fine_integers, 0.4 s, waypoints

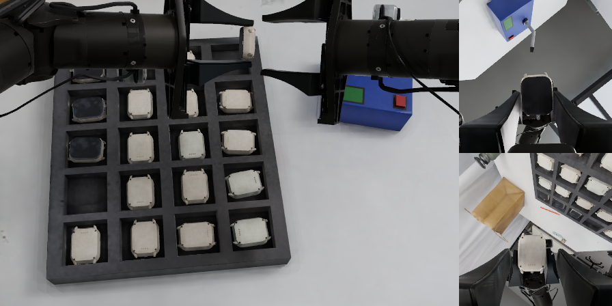R 346 -78 238, 32 84 -43, -82 2 -57, 52. L 348 -35 239, 21 -93 -28, 78 -1 62, 38. Camera -10 0 724, 41 -5 -91, -1 -100 5
34583,-7813,23825,-16457,11901,3306,5202,34769,-3510,23902,16100,9767,-4448,3788

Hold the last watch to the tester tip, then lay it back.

35752,-5694,22602,-16599,11888,3298,5276,34762,-3414,23903,16172,9697,-4449,2714
